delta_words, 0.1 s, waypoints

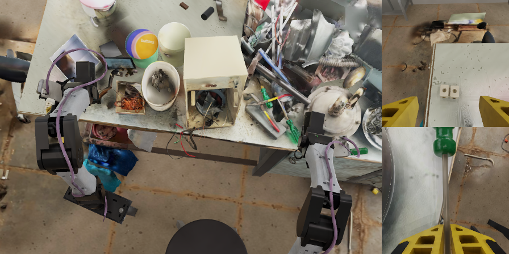R 429 1252 244, 49 87 2, 8 -2 -100, 5. L -455 1192 411, -84 54 8, 10 2 99, 55. Camera 1267, 0 97 26, 100 0 0

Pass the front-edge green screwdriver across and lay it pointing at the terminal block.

R up 40 near 10 tipaway 0 close 5 L left 1 down 1 away 1 tipaway 0 open 1
